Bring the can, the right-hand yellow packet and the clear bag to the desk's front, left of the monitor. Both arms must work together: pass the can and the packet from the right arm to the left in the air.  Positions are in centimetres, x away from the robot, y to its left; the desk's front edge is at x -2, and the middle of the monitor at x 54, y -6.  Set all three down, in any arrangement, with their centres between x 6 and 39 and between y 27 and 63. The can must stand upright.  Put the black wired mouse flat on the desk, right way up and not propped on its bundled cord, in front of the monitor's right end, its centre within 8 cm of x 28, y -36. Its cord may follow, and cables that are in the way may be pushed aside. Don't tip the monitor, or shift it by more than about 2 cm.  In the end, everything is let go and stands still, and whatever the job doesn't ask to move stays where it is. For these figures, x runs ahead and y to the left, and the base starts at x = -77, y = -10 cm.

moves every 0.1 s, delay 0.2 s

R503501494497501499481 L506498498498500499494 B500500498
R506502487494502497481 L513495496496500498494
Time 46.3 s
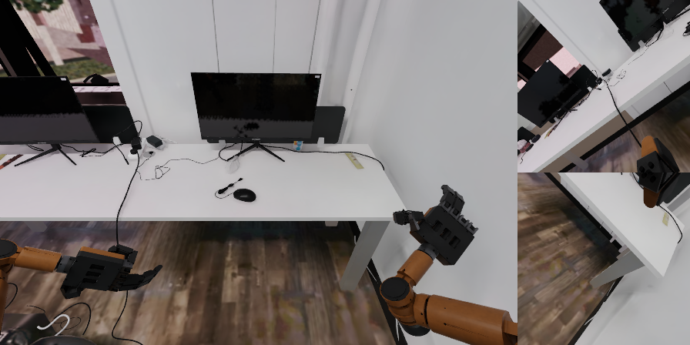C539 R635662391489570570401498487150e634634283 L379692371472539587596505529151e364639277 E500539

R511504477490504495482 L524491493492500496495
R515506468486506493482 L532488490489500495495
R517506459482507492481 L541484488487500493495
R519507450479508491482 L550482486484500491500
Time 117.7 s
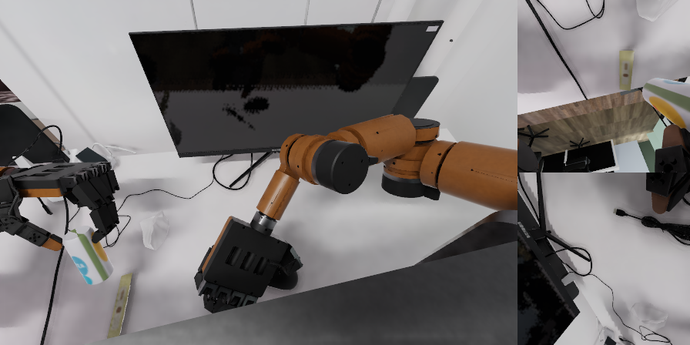C555 R496653291478587544583493555114e591602342 L407620292513565425583534544037e339624257 E488555

R540506506489487508500 L484532516520501506500
R533506506491490506500 L487537519523500507500
R523505505494493505500 L490531517519500507500
R515503503496496503500 L492525514515500506500
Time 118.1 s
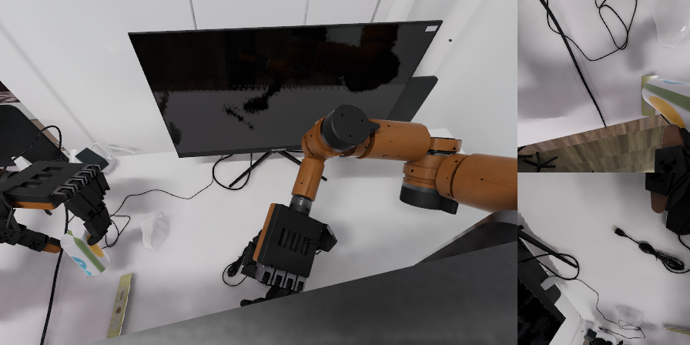C555 R512656293460588525570512570116e604609341 L401635299505586450582525551037e336622257 E488555

R507501501 L494518509510500504500
R502501501 L495512506506500503500
L498506504503500502500
hold
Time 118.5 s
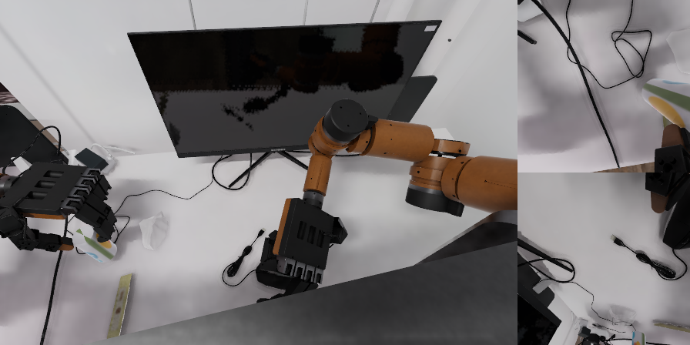C555 R515656293457588522568515572116e607610341 L398643303500593464581521555037e336622256 E488555

hold
hold
R499503500 L499500499
R499506500 L499501496
R500510500 L499504492501500500500
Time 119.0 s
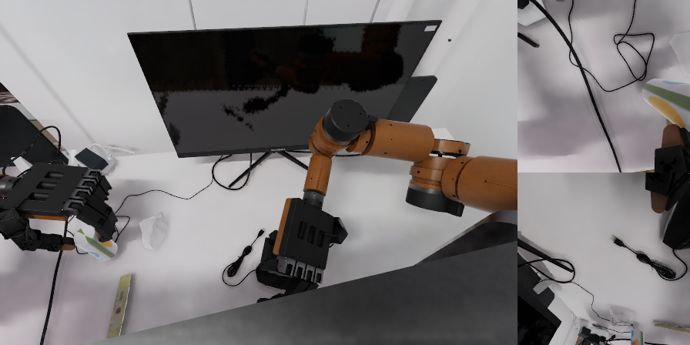C555 R515657294457588522568515571116e607610340 L398643303499593464581522555037e336622255 E488555

R500513500 L498505490
R500516500 L498507489501500501500
R500518499 L498508488
R499515499 L498508489501500501500
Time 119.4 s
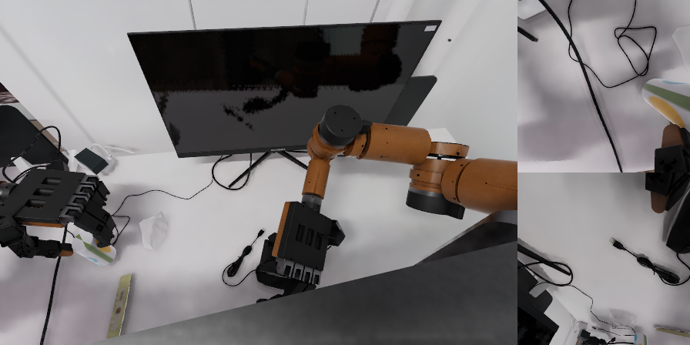C555 R515662294457588522568516571116e606611339 L397645299499594466581521555037e335623251 E488555

R500512499 L499508492
R500508499 L499507496
R500506499 L499505498
R499504498500499500483 L500503499
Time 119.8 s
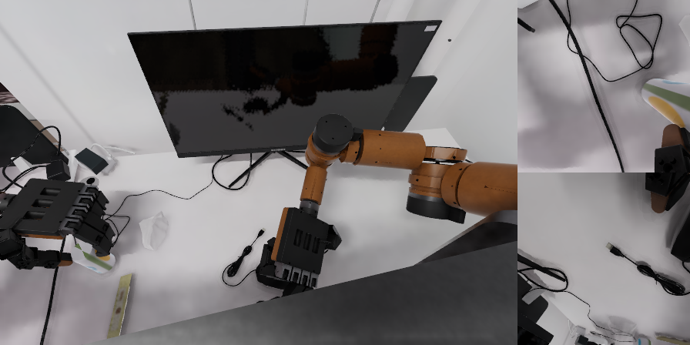C555 R515668293457588522568515571116e605613337 L397649295498594467581521556037e335624247 E488555

R497503497500499500483 L500503500
R496501497500500500485
R497500497500500500485
R497501497500500500485
